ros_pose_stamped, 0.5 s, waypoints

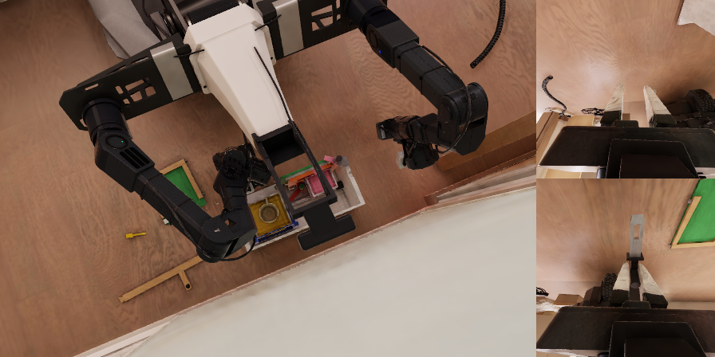R 51 -97 173, -28 2 -96, -6 -100 0, 13. L 166 327 219, -28 2 -96, -22 -98 4, 29. Camera 328 -115 1494, -13 6 -99, 42 91 0
right_pose: {position: {x: 0.0512, y: -0.0966, z: 0.1734}, orientation: {x: -0.990, y: 0.030, z: 0.140, w: 0.006}}
right_gripper: {position: 0.0130}
left_pose: {position: {x: 0.1663, y: 0.3266, z: 0.2188}, orientation: {x: 0.984, y: -0.111, z: -0.140, w: 0.006}}
left_gripper: {position: 0.0286}

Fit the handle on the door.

right_pose: {position: {x: 0.0697, y: 0.0113, z: 0.1412}, orientation: {x: -0.998, y: 0.017, z: 0.053, w: 0.005}}
right_gripper: {position: 0.0000}
left_pose: {position: {x: 0.1664, y: 0.3266, z: 0.2188}, orientation: {x: 0.984, y: -0.111, z: -0.140, w: 0.006}}
left_gripper: {position: 0.0287}
